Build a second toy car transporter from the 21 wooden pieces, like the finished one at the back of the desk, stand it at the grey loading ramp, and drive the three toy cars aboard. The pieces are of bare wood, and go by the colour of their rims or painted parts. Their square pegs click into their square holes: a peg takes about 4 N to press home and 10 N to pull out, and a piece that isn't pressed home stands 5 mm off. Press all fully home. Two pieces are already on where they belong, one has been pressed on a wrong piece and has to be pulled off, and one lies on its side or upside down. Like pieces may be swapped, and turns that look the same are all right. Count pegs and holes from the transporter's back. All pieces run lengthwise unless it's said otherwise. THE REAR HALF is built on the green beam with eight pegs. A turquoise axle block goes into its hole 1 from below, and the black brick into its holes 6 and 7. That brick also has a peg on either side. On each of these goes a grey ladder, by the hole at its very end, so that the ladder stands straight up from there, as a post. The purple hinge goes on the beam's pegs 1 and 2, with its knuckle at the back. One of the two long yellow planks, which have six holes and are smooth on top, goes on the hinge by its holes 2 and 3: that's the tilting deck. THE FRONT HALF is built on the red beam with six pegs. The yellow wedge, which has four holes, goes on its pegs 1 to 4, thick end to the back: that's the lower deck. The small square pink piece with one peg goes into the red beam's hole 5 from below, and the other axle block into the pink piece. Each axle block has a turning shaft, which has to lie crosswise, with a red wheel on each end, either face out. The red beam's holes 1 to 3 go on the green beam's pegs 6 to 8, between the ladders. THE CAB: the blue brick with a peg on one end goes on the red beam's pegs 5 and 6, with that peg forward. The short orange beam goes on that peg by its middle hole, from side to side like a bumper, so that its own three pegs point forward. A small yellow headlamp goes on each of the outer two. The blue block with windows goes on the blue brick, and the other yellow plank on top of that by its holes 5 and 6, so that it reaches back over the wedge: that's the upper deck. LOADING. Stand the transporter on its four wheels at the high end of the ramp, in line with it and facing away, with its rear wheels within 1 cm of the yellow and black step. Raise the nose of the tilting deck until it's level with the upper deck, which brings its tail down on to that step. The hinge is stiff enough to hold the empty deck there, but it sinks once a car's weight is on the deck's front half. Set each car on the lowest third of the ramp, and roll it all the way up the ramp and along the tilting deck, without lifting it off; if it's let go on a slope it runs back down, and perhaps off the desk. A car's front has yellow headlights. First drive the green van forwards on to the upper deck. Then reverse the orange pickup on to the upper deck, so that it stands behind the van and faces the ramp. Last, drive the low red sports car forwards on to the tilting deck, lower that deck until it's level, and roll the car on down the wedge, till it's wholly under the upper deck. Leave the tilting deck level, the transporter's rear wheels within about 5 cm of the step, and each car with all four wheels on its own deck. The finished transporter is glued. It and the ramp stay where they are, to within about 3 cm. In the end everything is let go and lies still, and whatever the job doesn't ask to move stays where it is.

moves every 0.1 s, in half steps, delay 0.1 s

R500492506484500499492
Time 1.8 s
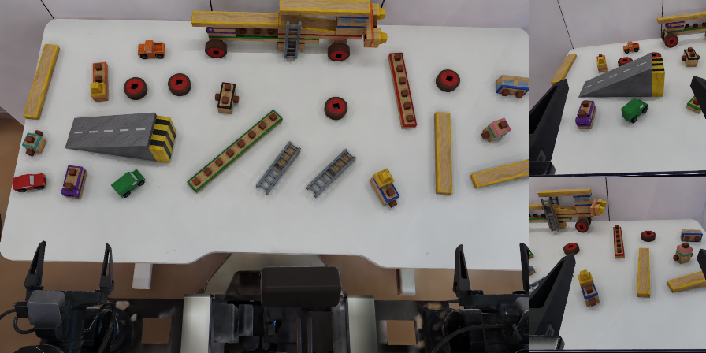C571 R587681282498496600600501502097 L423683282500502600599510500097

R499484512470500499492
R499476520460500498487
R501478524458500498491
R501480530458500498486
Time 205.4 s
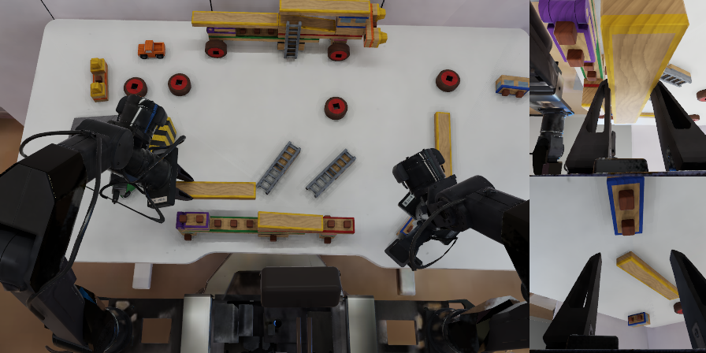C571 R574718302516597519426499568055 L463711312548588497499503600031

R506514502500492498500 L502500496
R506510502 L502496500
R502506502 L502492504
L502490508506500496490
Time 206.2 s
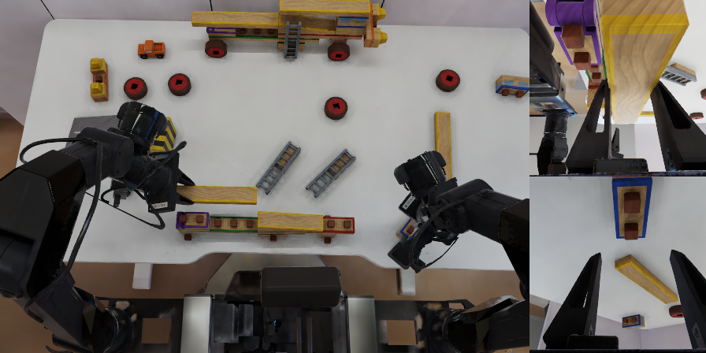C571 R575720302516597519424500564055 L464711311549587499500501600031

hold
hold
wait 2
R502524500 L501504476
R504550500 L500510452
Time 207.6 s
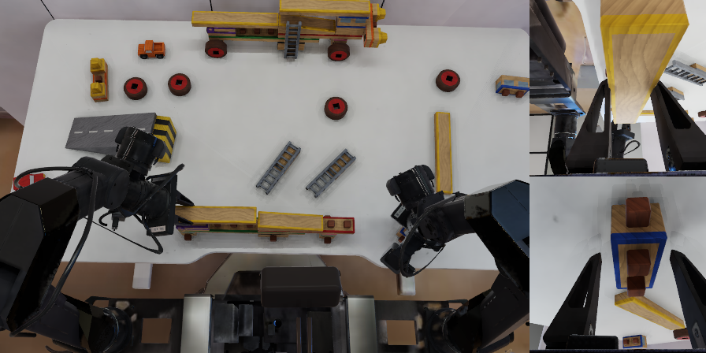C571 R575735302516597520424499564055 L463713301550587500500500600031

R502512500 L500510496
R502508498 L500514496
R502504498 L500516496
L500518496
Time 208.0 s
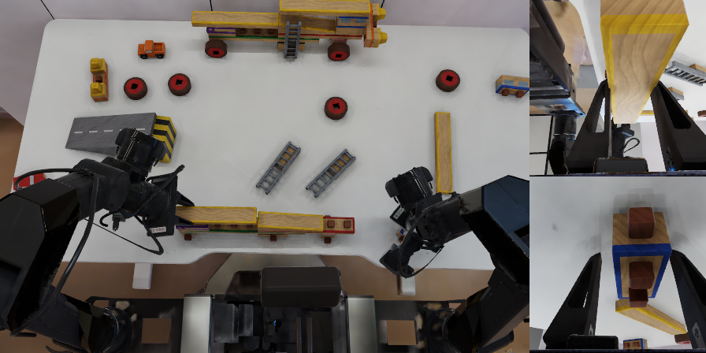C571 R575737302516597520424500565055 L464714301550587500500499600031

L500516496
R500502500498500500460 L500512496
R500502500498502500460 L500512496
R500500500500502500460 L500512496
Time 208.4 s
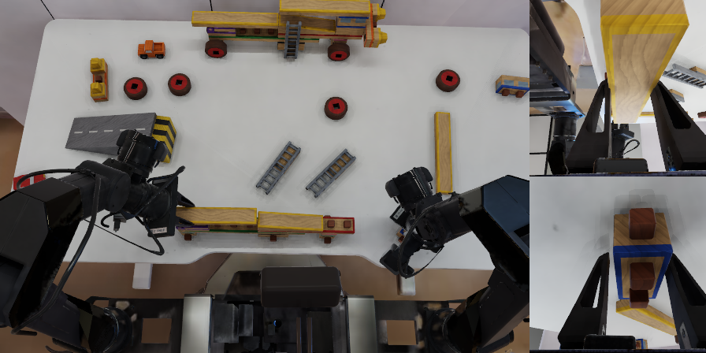C571 R575737302516597519424500565037 L464715301550587501500499600031

R500500500500500500470 L500512496
R500500500500500500470 L500512496
R500500502500500500470 L500512496
L500512496
L500512496
L500512496
L500512496
L500512496
L500512496
L500512496
L500512496
L500512496
L500502496
L498490496
L500492492
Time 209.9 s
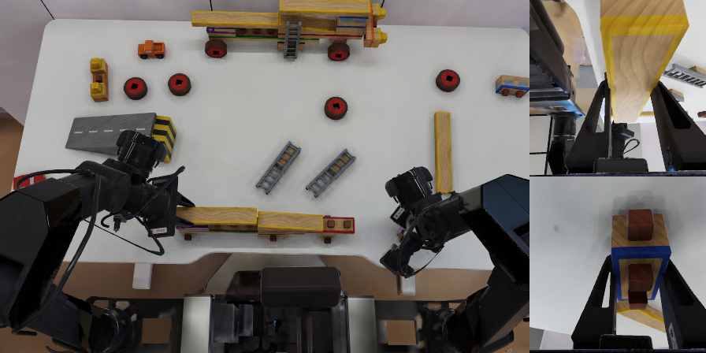C571 R576737302516597519424500565031 L463715301550587500500500600031

L500496492
L500502494
L500504496
L500508498
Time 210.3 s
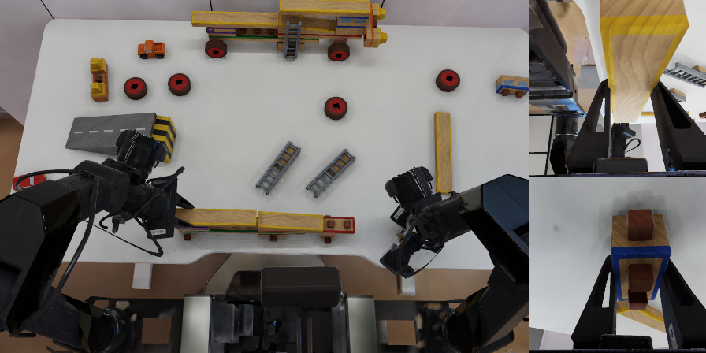C571 R576737302516597519424500565031 L463714300550587500500500600031

L500512496
L500516496
L500518496
L500514496
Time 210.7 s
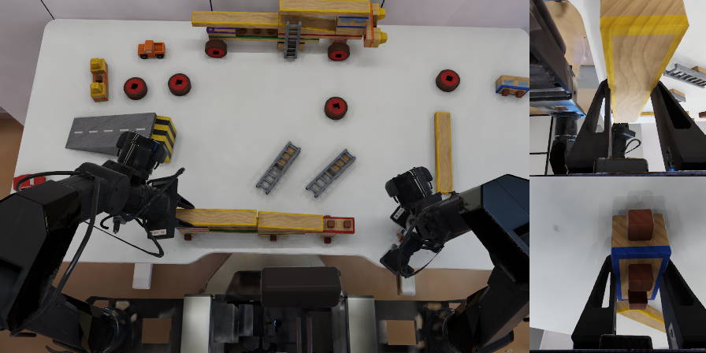C571 R576737302516597519424500565031 L464715301550586501500499600031

L498510494
L498508496
L498506496
L498506496
L498506496
L498506496
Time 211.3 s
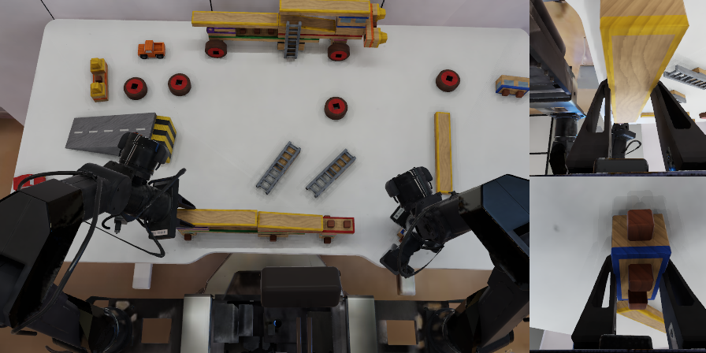C571 R576737302516597519424500565031 L464716301550587500500499600031

L498504496
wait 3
L496508494496500502490
L494516492494500504490
L490522490492500506490
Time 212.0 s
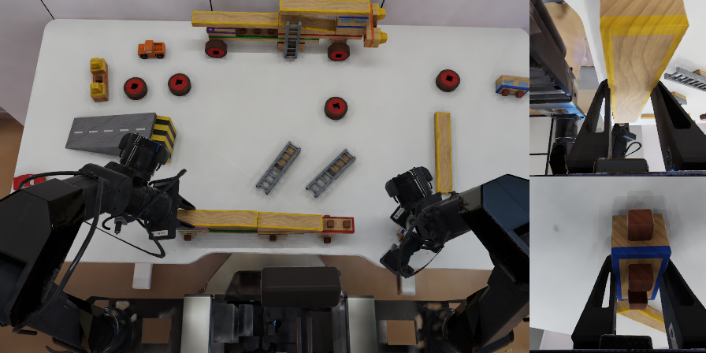C571 R576737302516597519424500565031 L464717300550587500500500600031

L489526485492500506490
L491522486492500506490
L491516488495500512490
L491516488497500516490
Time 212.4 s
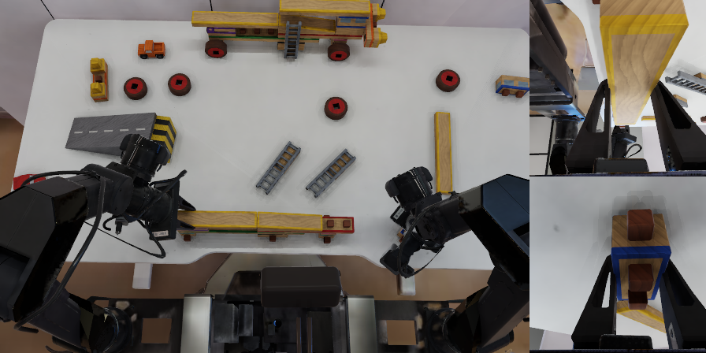C571 R576737302516597519424500565031 L464718300549587499500500600031

L491516488493500516490
L491516488487500511490
L491516488488500497490
L491514488489500483490
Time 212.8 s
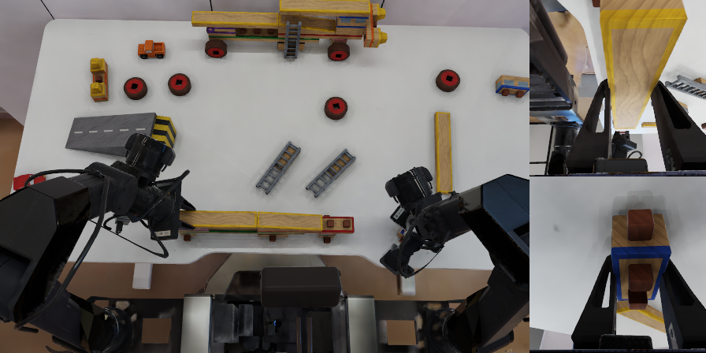C571 R576737302516597519424500565031 L464718300546589499500501600031

L493516488495500488490
L491518488498498500490
L491516488498500510490
L491516488493500518490
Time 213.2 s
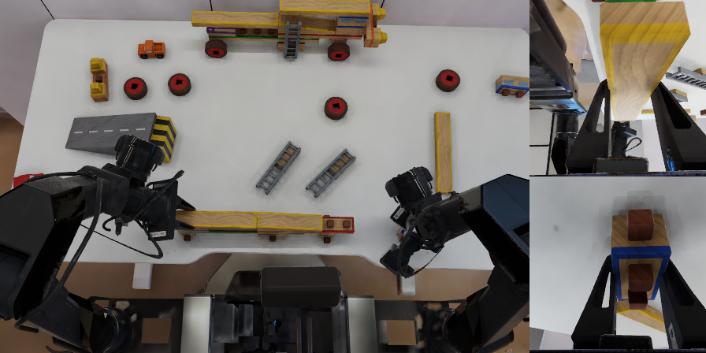C571 R576737302516597519424500565031 L464718300554584500501500600031

L494510492493500514490
L498504496498500506490
L500502498
L500500500500500500490
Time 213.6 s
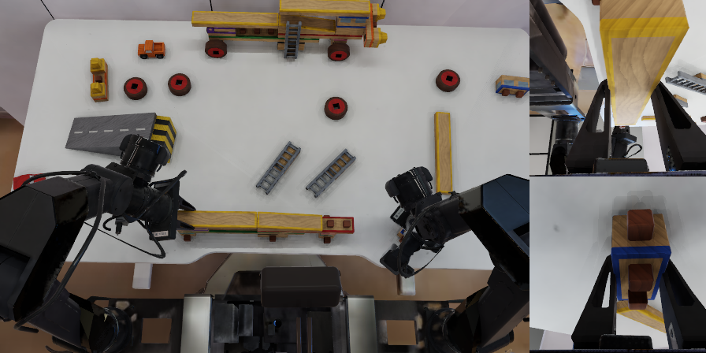C571 R576737302516597519424500565031 L464718300550587499501500600031

hold
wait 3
L500500500500500500517
L500500500500500500517
L500500500500500500515
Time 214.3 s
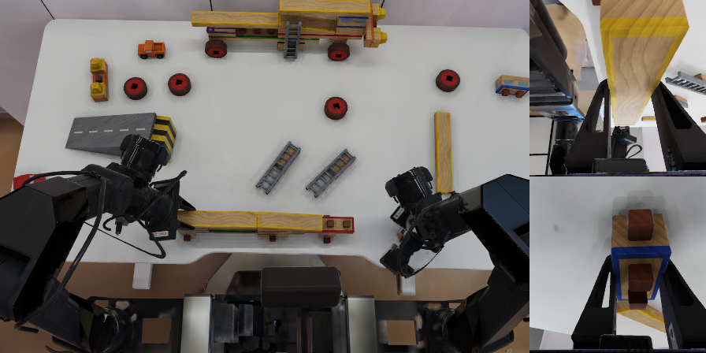C571 R576737302516597519424500565031 L463719300549587499501501600038

L502498504
L502498504
L502498504
hold
L500468504502502500500
L496436508
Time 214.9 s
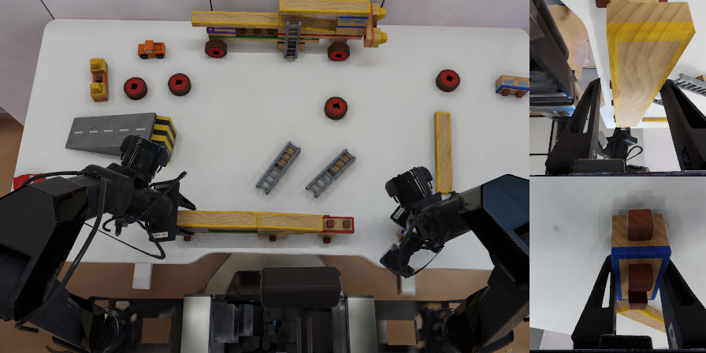C571 R576737302516597519424500565031 L463718299549587498501502600047

L482432533520510501500
L470448555534516502500
L474472541522508501500
L472480541520508503500
